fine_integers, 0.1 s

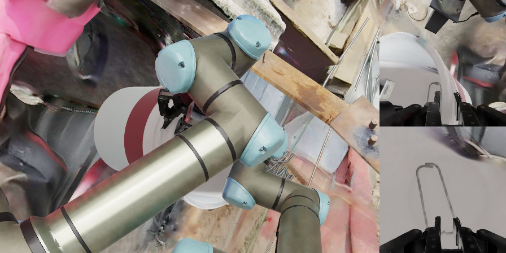R 531 216 157, -9 76 -64, 2 65 76, 20. L 466 193 380, -37 30 -88, -26 87 41, 21. Camera 189 -23 1242, 32 19 -93, 52 -85 0
53050,21555,15707,320,-27741,-12845,2031,46606,19276,38010,4854,-27285,-5348,2121

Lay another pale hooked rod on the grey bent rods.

52923,23037,15032,1417,-27905,-12778,1979,46599,19278,38008,4854,-27283,-5349,28
